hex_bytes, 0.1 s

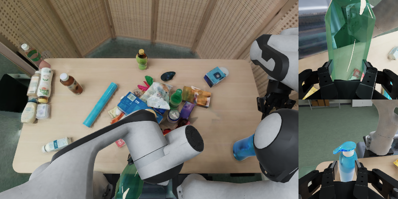R 487 630 157, -6 57 -82, -100 0 7, 36. L -41 690 -13, -47 86 -20, -86 -41 30, 57. Camera 907, 0 93 36, 100 0 0

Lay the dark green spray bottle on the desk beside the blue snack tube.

80080080080080080093C7E88077FB8067FE7DBCBE
